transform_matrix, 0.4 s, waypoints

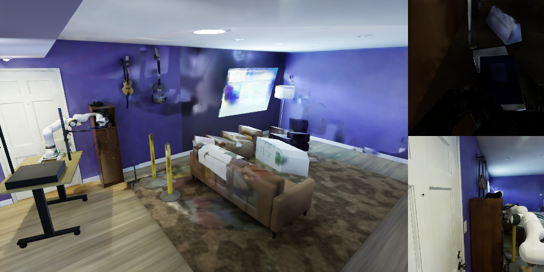R 646 467 53, -38 79 -47, 90 44 2, 51. Camera 1018 -3515 1035, 35 89 -31, 93 -36 0
matrix: -0.223 0.896 -0.383 0.646 0.419 0.443 0.793 0.467 0.880 0.016 -0.474 0.053; gripper: 0.051

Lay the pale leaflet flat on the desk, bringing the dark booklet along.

matrix: -0.207 0.897 -0.390 0.666 0.424 0.442 0.791 0.308 0.882 -0.002 -0.472 0.065; gripper: 0.040
